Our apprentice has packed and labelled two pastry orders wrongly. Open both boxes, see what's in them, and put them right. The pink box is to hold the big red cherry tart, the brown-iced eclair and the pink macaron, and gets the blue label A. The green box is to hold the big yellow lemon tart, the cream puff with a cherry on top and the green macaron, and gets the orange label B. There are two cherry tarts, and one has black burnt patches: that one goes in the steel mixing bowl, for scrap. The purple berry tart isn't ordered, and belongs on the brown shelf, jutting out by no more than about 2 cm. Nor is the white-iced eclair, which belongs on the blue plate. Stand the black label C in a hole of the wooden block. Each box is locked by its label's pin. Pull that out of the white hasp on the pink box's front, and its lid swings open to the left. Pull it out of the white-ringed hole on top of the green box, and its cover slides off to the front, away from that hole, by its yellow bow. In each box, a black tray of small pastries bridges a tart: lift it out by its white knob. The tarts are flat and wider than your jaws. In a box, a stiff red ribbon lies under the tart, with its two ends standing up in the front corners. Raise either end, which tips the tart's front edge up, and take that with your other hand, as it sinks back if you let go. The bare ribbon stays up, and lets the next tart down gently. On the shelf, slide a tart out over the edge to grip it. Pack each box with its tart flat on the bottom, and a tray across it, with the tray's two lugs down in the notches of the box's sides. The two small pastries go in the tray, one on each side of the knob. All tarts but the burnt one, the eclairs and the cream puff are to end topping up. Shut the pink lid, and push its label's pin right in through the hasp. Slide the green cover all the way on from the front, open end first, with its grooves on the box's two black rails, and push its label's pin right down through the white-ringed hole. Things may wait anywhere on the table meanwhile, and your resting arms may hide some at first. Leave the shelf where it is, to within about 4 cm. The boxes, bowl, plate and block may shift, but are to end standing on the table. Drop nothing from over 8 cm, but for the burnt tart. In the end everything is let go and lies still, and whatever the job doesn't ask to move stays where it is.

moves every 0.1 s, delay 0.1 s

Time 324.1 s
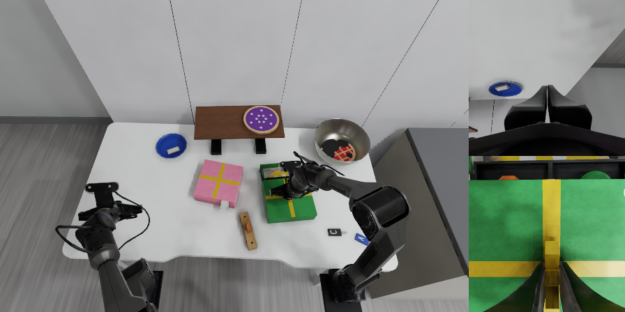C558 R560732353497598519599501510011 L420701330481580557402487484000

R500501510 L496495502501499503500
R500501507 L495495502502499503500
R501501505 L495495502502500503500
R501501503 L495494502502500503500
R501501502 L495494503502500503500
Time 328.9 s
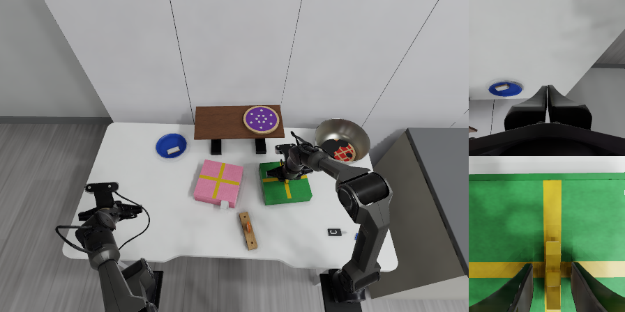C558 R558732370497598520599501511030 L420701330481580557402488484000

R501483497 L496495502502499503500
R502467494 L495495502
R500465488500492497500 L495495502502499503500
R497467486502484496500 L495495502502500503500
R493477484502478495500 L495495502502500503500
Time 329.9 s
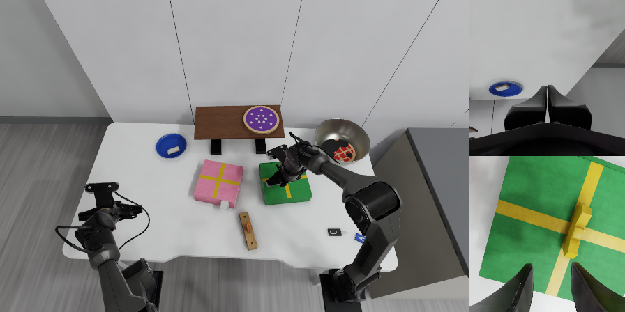C558 R554721360497599517587494548032 L420701330481580557402487484000

R483493476500474499500 L495495502502499503500
R481493475499475499500 L495495502501499503500
R480494475499475500500 L495495502502499502500
R480494475499475501500 L495495502502500503500
R480495474499474501505 L495495502502500503500
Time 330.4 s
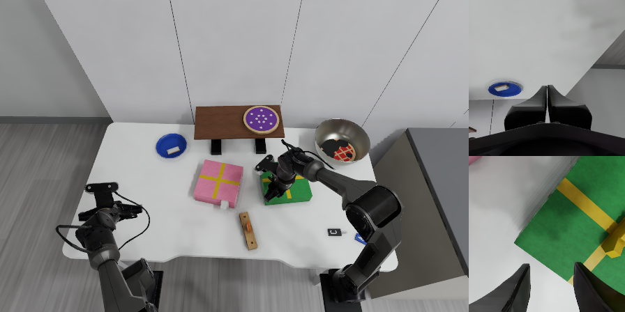C558 R547721351494599512565495576034 L420701330481580556402488484000

R480496473499474501505 L495495502502500503500
R478496474500474502500 L495495502502499503500
R477496476501475504500 L495495502502499503500
R477496476501475504500 L495495502502499502500
R477497475500475504500 L495495502502500503500
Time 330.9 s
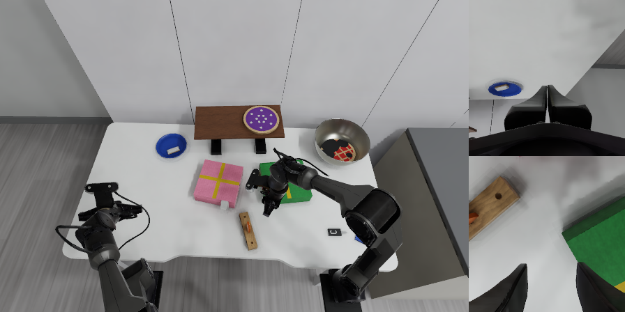C558 R538722340488599505531499595039 L420701330481580556402488484000

R477501474500475504505 L495495502502500503500
R478504473499475503505 L496495502502500503500
R478505475500476504500 L496495502502500503500
R479504478500478504500 L495495502502499503500
R483503483501483504500 L495495502502499503500
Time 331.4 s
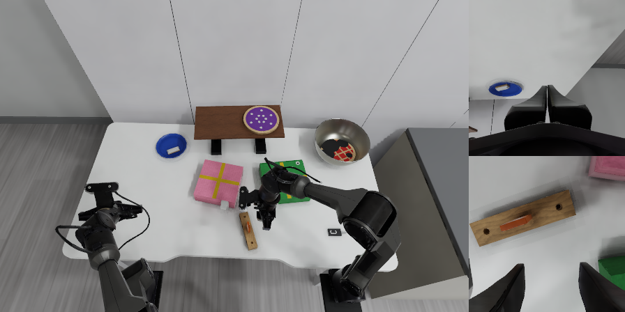C558 R531723331485599498500502600043 L420701330481580557402488484000

R486503486501486503500 L495495502502499503500
R488503489501488503500 L495495502502500503500
R489503491501490503500 L495495502502500503500
R490502492501492503500 L495495502502500503500
R491501492501493502500 L495495502502500503500
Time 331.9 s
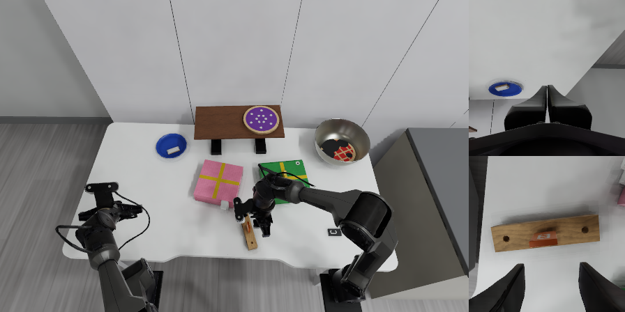C558 R527725326483598495483502599043 L420701330481580556402488484000

R491501493502493502500 L495495502502500503500
R493501494502494502500 L495495502502499503500
R494498497502497503500 L496495502502499503500
R495496499502498503500 L495495502502499502500
R496495500501499503500 L495495502502500503500
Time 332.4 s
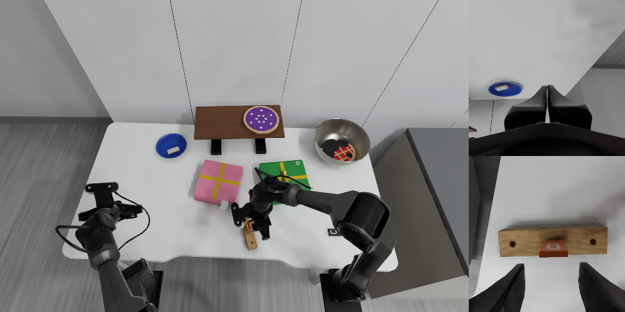C558 R526726325483598494478502597043 L420701330481580556402488483000

R496495500501499503500 L495495502502500503500
R496495500 L495495502502500503500
R496495500 L495495502502500503500
R497496500 L495495502502500503500
R497496501 L496495502502499503500
